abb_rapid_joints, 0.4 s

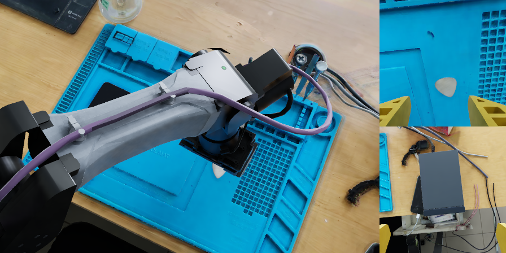R joints -12 77 99 -84 -6 -11, 274 -296 311, 47 1 -88, 0 -100 -1, 93. L joints -25 123 97 -63 1 -25, 374 79 47, 1 -3 -100, 0 -100 3, 48. Camera 161 -13 783, 29 20 -94, 51 -86 -2
T_ROB_R: MoveAbsJ [-11.9,76.9,98.7,-84.0,-6.3,-10.6], vmax, fine, tool0;
T_ROB_R: g_MoveTo 93.0;
T_ROB_L: MoveAbsJ [-24.6,123.0,96.6,-62.7,1.4,-24.7], vmax, fine, tool0;
T_ROB_L: g_MoveTo 48.0;

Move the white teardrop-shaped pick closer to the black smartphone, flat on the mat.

T_ROB_L: MoveAbsJ [-25.9,122.5,97.1,-65.1,0.5,-23.3], vmax, fine, tool0;
T_ROB_L: g_MoveTo 47.6;
